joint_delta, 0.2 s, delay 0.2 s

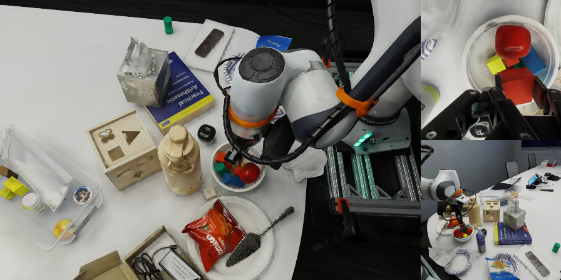R joints 9 -9 16 -162 6 154 48, 338 144 125, 1 0 -100, 51 86 0, 39. Camera 398 478 848, 2 -45 -89, -100 -5 0

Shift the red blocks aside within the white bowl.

R459525522487375506622461
